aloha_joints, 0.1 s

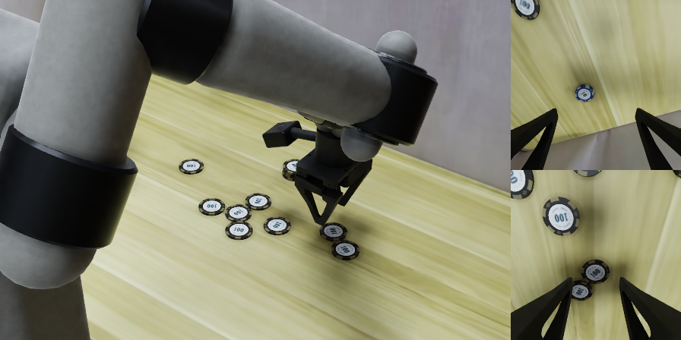R joints -58 22 -75 -79 0 45 -56, 479 -76 42, 0 2 -100, 100 0 0, 53. L joints -57 68 -66 -92 -13 -6 -64, 426 339 115, 0 -1 -100, -94 35 0, 88. Camera -343 -554 768, 66 49 -57, 60 -80 0
[-0.988, 1.182, -1.155, -1.603, -0.226, -0.106, -1.117, 0.98, -1.005, 0.391, -1.305, -1.379, -0.007, 0.792, -0.981, 0.59]

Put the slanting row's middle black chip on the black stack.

[-0.991, 1.189, -1.158, -1.606, -0.225, -0.097, -1.113, 1.00, -0.994, 0.383, -1.302, -1.354, -0.018, 0.779, -0.980, 0.60]
